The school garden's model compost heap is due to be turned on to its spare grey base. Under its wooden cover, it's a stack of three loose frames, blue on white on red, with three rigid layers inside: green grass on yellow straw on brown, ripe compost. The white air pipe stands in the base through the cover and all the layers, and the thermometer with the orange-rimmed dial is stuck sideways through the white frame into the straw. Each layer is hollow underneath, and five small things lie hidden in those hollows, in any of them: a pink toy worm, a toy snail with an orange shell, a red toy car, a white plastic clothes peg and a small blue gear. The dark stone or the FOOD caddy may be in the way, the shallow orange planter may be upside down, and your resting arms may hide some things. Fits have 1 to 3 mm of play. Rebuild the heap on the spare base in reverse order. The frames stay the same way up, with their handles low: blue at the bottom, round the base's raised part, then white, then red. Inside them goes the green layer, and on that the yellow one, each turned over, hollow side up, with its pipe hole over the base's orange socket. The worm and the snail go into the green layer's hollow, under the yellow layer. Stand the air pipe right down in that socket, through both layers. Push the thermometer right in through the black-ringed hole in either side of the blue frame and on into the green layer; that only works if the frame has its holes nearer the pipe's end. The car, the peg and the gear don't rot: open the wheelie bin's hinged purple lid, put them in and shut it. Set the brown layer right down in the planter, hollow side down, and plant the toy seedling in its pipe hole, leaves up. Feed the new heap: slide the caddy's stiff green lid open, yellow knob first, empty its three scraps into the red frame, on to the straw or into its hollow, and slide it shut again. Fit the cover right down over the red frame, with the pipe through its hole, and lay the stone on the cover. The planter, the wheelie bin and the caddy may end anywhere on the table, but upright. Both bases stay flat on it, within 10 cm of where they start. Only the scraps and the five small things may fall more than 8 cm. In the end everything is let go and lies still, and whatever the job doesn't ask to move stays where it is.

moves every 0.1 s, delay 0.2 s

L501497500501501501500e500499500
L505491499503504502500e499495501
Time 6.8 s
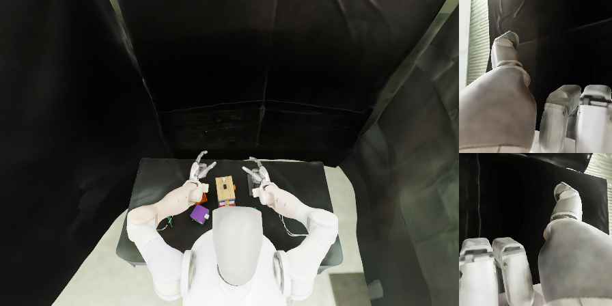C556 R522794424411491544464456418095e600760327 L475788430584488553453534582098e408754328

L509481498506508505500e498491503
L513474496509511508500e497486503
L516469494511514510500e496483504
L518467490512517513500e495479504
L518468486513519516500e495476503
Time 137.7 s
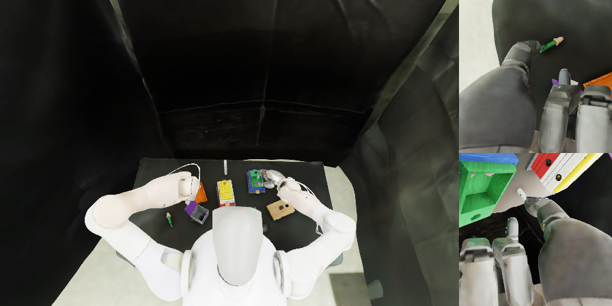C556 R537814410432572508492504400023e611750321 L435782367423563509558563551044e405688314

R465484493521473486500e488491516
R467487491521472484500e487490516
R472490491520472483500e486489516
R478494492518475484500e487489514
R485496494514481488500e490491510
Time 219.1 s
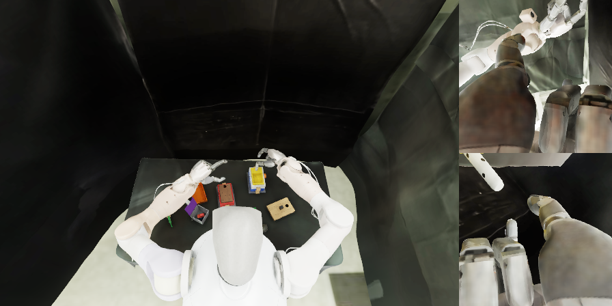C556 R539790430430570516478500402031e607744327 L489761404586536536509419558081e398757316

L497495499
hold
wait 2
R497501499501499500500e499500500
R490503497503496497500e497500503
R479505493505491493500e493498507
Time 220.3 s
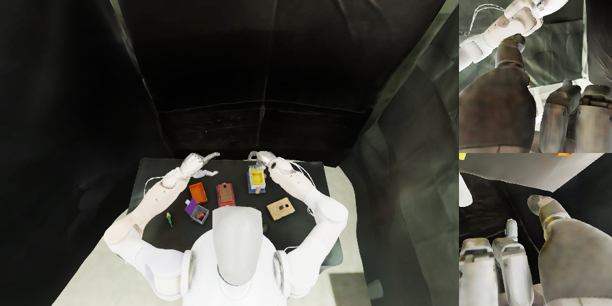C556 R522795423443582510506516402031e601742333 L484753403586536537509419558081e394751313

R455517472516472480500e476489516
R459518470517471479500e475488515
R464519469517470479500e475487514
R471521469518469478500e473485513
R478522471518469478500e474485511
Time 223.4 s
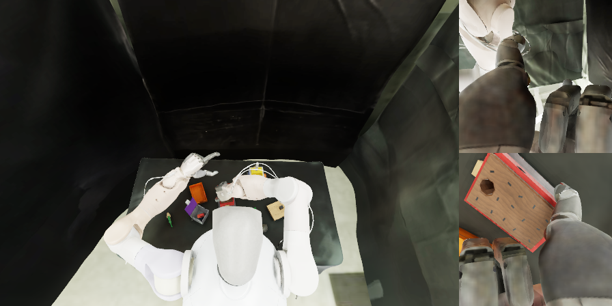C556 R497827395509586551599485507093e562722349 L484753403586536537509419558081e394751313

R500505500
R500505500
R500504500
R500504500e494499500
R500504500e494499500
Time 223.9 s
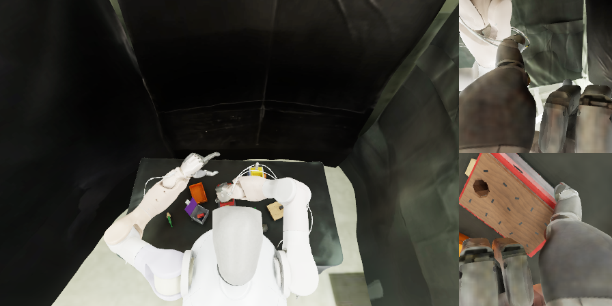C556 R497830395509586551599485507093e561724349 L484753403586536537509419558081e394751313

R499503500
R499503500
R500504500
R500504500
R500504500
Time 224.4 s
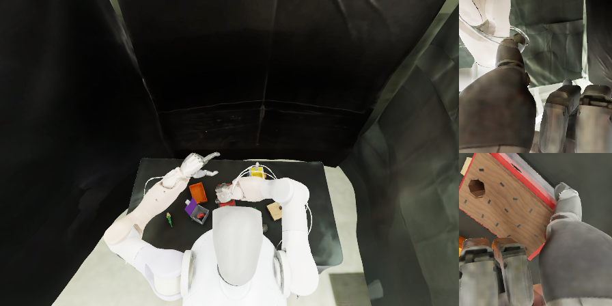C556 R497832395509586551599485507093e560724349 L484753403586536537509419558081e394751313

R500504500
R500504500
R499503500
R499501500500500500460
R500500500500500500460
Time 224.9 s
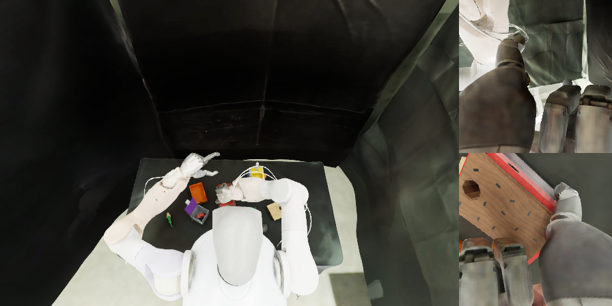C556 R497834395510586551599485507093e559726349 L484753403586536537509419558081e394751313

R500500500500500500460
R500500500500500500460
R500500500500500501460
hold
hold
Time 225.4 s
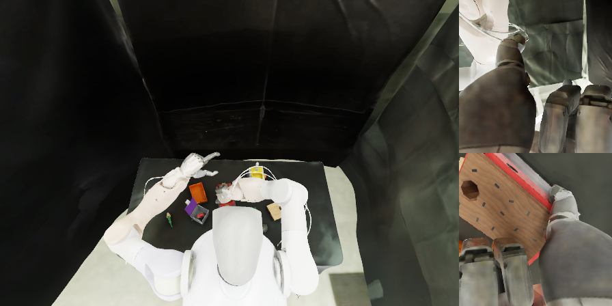C556 R497834394509586551599485507082e559726349 L484753403586536537509419558081e393750313

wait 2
L500478502e497491501
L500440502e493475502
L499434499e492472501
L498468498e496486499
L499495500
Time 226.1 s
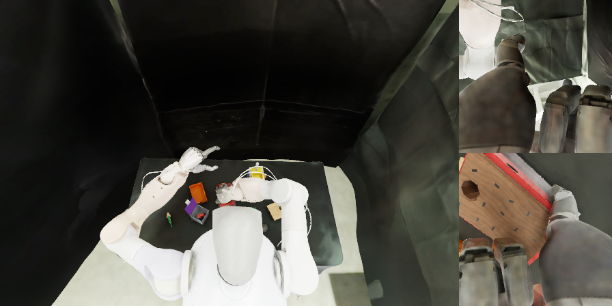C556 R497834394509586551599486507082e559726349 L485734404586536537509419558081e392746313

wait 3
R500499500
R500497500
R500494500
R500492501
R500489501
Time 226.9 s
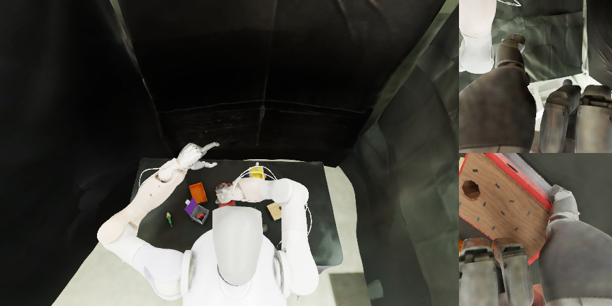C556 R497833394509586551599486507082e560725349 L485733403586536537509419558081e391743313

R500486501
R500480501
R500476500
R501472501
R501469501
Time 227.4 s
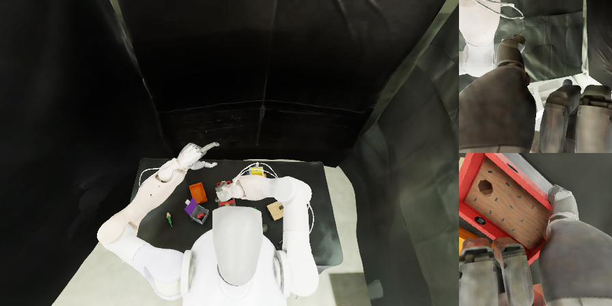C556 R497824394509586551599486507082e562718348 L484733403586536537509419558081e391743313

R500467501
R500467501
R500467501
R500467501
R500481501
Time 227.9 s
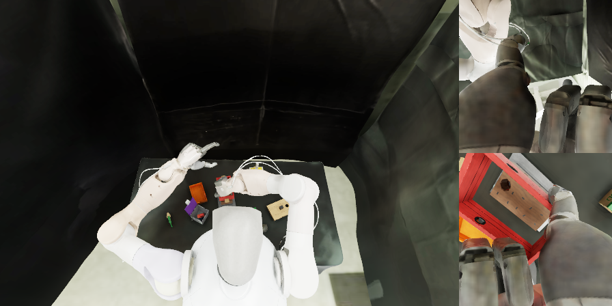C556 R497807394509586551599486507082e565709346 L484733403586536537509419558081e391743313

R500495501
hold
hold
R507495509500501501490e507501500
R526482531499502506490e525504498
R553470555500504512490e546508494
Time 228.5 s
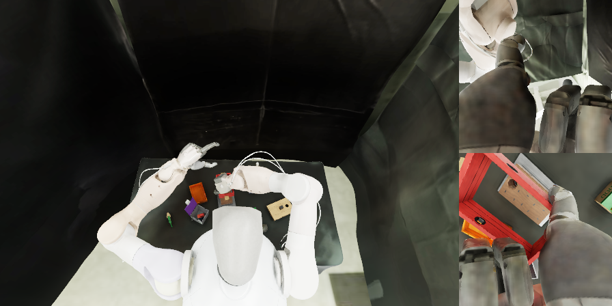C556 R498802396508586551599486506082e571706343 L484733403586536537509419558081e391743313

R582465565503506513490e558513488
R599468557504505510490e558515483
R598476542505505507490e548514481
R568488522504504504490e530509486
R527496506e511504494
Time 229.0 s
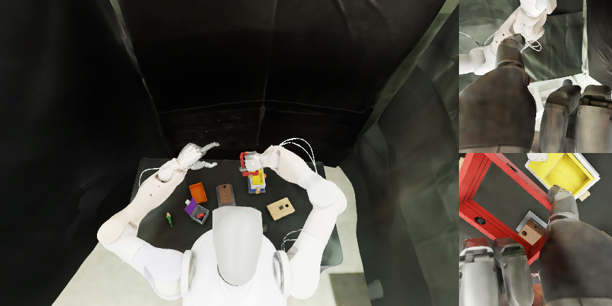C556 R541786423496583556600505499082e591710338 L484733403586536537509419558081e391743313

R504499501
hold
hold
hold
hold
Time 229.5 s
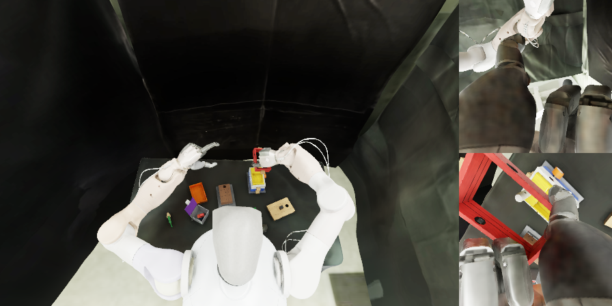C556 R547785424496582557600507497082e596714336 L484733403586536537509419558081e391743313

R496528494497500494490e491506507
R490577482493500482490e476520519
R488585477493499480490e473524520
R493542487496499491490e486513510
R499507498
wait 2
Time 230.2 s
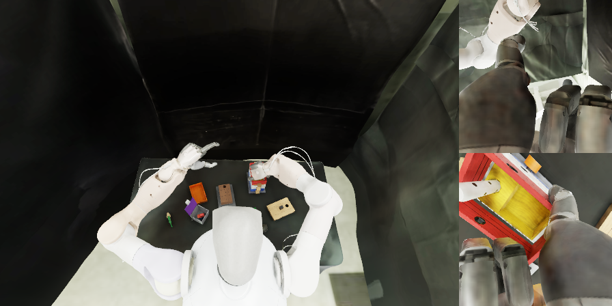C556 R544811418513586549599486498082e589719341 L484733403586536537509419558081e391743313

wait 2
R500501501
R501503501501501499490
R500503500
R500502501e488489503
R500503501e484487504
R499502501
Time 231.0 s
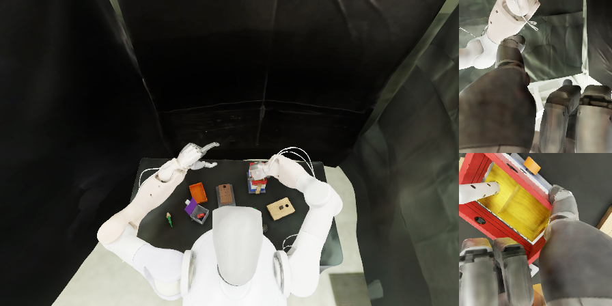C556 R545812418514586549599485497082e588719341 L484733403586536537509419558081e391743313

R500503500
R500503500
R500504500e487493503
R500505500e484492504
R498502501
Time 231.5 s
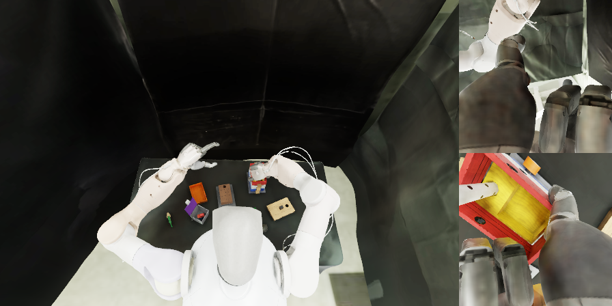C556 R545814418514586549599485497082e584716343 L484733403586536537509419558081e391743313

R499503501
R500503501
R500504500
R500503500e491497502
R500500500
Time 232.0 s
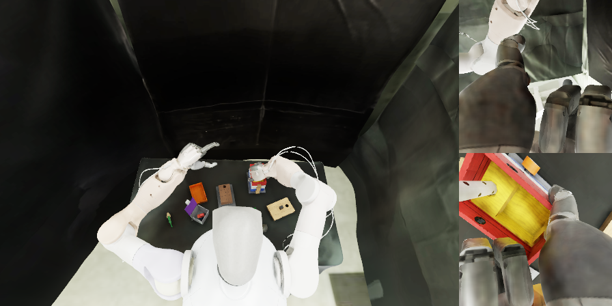C556 R544815418514586550599485497082e581715344 L484733403586536537509419558081e391743313

hold
hold
hold
R500501501500500500514
R500501501500500500507
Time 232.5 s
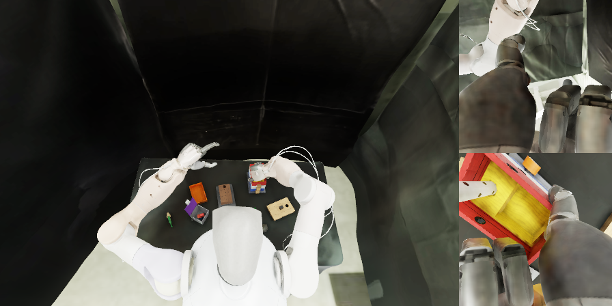C556 R544815418514586550599485497082e579714344 L484733403586536537509419558081e391743313

R501500502500500500512
R501499503500500500505
R500500503500500501507
R500500503500500501505
R500497502e494496501
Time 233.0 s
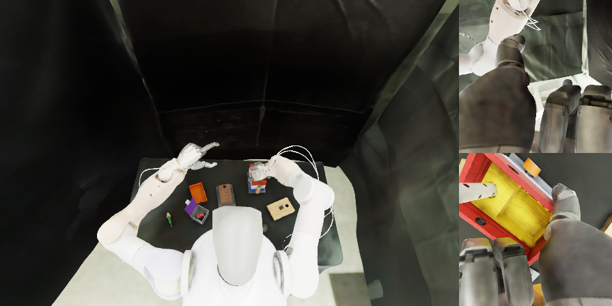C556 R545815419514586550599485497090e579714344 L484733403586536537509419558081e391743313

R499494501e494493500
R499490501
R500488501
R500482501
R500478501
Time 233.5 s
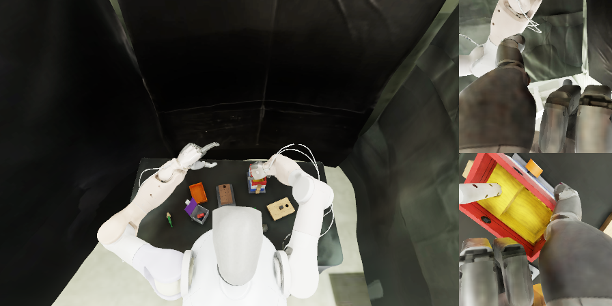C556 R545811419514586550599486497092e578711344 L484733403586536537509419558081e391743313

R500474501
R500471501
R500482501
R500495501
hold
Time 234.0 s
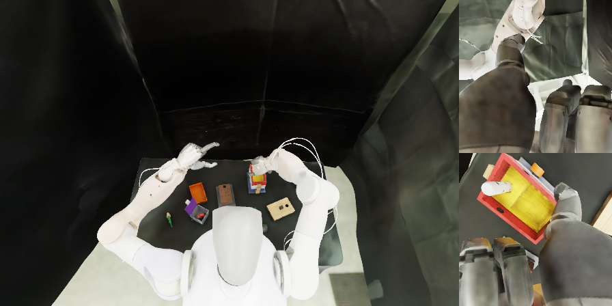C556 R545799419514586550599486497092e579705341 L484733403586536537509419558081e391743314

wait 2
L503505500500501501500e501500502
L512519501499502505500e504501507
L523537502498505511500e509502514
L531554501498507517500e514501521
L537568496498510522500e518499526
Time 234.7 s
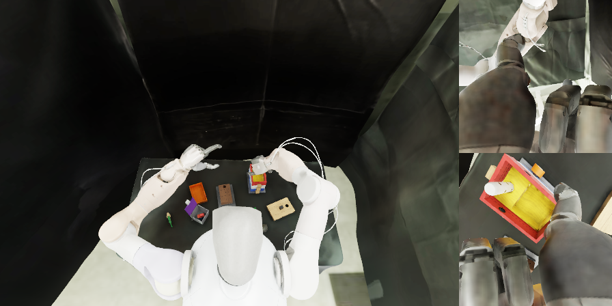C556 R545799420514586550599486497092e579704341 L490742404584544533518421559081e394743317

L538578493498512526500e522497529
L533585490500513529500e525495530
L523588487502514533500e528492530
L510585488504515535500e529489528
L497577491505516535500e530487526
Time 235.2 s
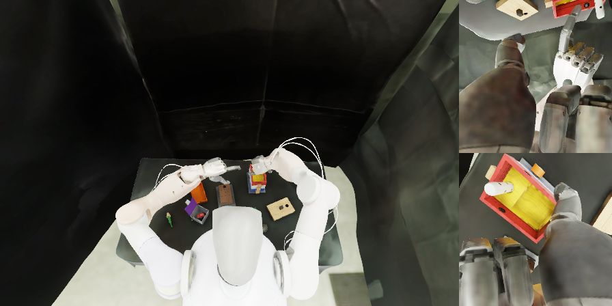C556 R545799420514586550599486497092e579704341 L507787399555581518567444549081e406741331

L484565496507514534500e528486522
L476552503508513531500e526486518
L474537508507510526500e523487514
L478523507506508520500e517490510
L486512505504505512500e509494505
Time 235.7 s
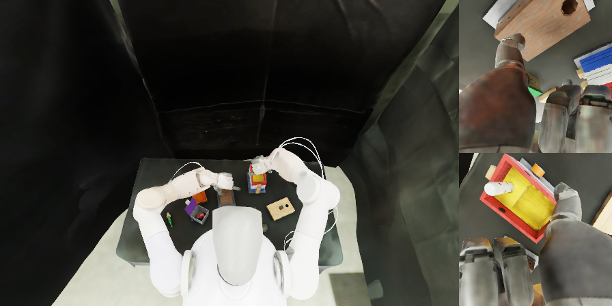C556 R545799420514586550599486497092e579705341 L497821398505597523597490523081e419735341

L495504502501502504500e504498502
hold
hold
hold
hold
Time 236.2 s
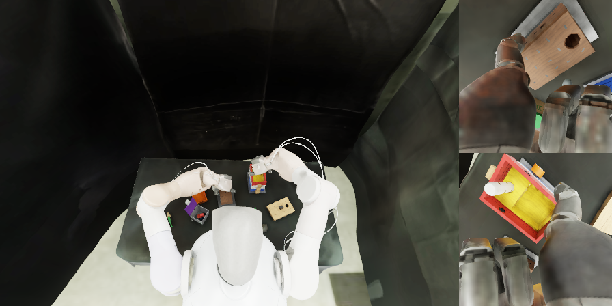C556 R545799420514586550599486497092e579705341 L494825399496596527598499519081e423733343

L500502500500500500509
L500504500500500500509
L500505500
L500505500e509491504
L500504500e510489505
L501502502
L500504501
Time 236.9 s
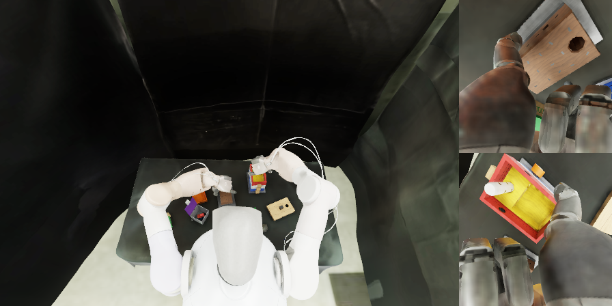C556 R545799420514586550599486497092e579705341 L494827399496596527598499519089e425732344

L500504500
L500504500
L500504500e507495503
L500504500e507494503
L501502502
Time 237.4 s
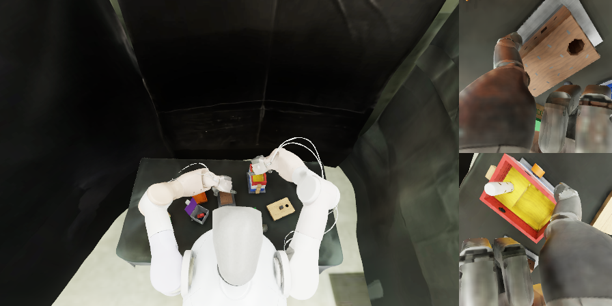C556 R545799420514586550599486497092e579705341 L493829399496596526598499519089e427732345

L500504501
L501504500
L501502500500499500460
L500501500500499500460
L500500500500500500460
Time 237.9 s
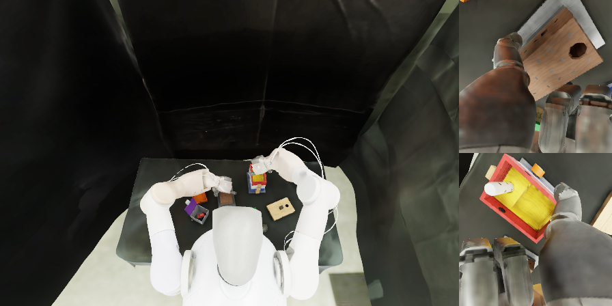C556 R545799420514586550599486497092e579705341 L494831399496596527598499519066e429731345

L500500500500500500460
L500500500500500500460
L500500500500500500460
hold
hold
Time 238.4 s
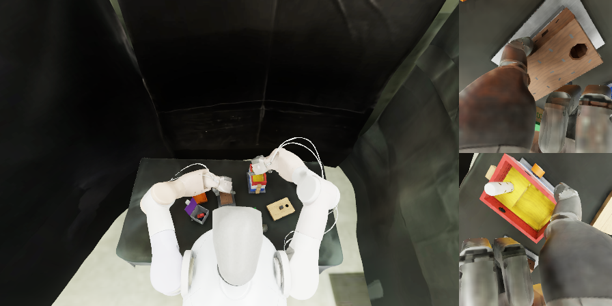C556 R545799420514586550599486497092e579705341 L494831399496596527598499519064e429731345

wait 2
L500499500
L500497500
L500495500
L500494501
L500492501
L500490500
L500485500e500484500
L500481501e501481500
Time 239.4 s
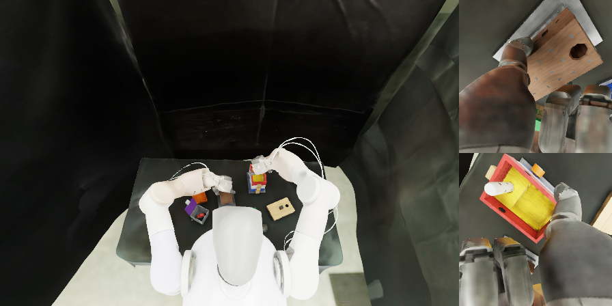C556 R545799420514586550599486497092e579705341 L494827399496596527598499519064e428728345

L497478502
L492479501
L479475501
L468470501
L479481502
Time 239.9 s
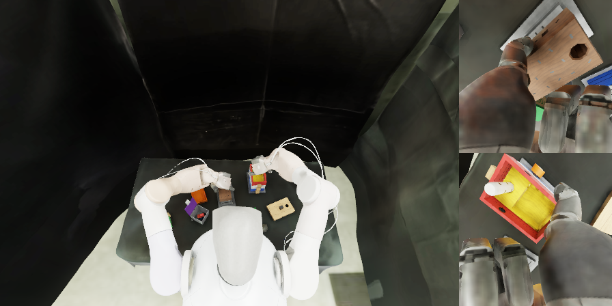C556 R545799420514586550599486497092e579705341 L490816399496596526598499519064e425721344

L495495501e500493499
Le503495501
L501498501
hold
hold
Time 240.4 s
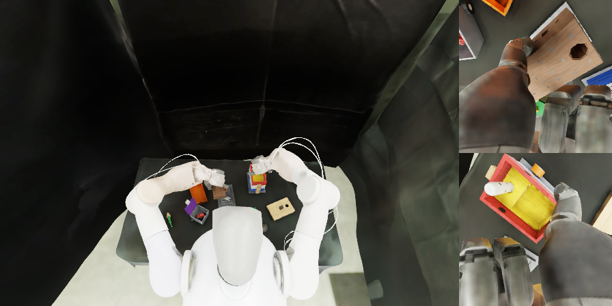C556 R545799420514586550599486497092e579705341 L484811400495596526598499519064e418718340

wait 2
L484508504500497499490e489510496
L444527507500490498490e465532483
L404545502500484500490e450544469
L411540495499485502490e460534469
L460517495499493501490e483514485
L493502499
